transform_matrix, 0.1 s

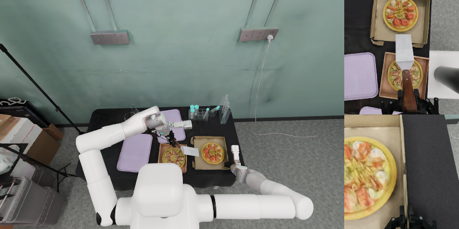R 323 -439 29, 57 -4 -82, -7 -100 -1, 6. L 382 -61 295, 2 -36 -93, -100 -7 1, 22. Camera -103 -36 1272, 57 -2 -82, -5 -100 -1
right matrix: 0.818 -0.072 0.571 0.323 -0.063 -0.997 -0.036 -0.439 0.572 -0.007 -0.820 0.029; gripper: 0.006
left matrix: 0.071 -0.997 0.019 0.382 -0.932 -0.073 -0.356 -0.061 0.356 0.007 -0.934 0.295; gripper: 0.022

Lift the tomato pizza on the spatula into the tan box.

right matrix: 0.817 -0.072 0.572 0.323 -0.063 -0.997 -0.036 -0.439 0.573 -0.007 -0.820 0.029; gripper: 0.000
left matrix: 0.075 -0.997 0.020 0.383 -0.933 -0.077 -0.352 -0.059 0.353 0.008 -0.936 0.294; gripper: 0.000
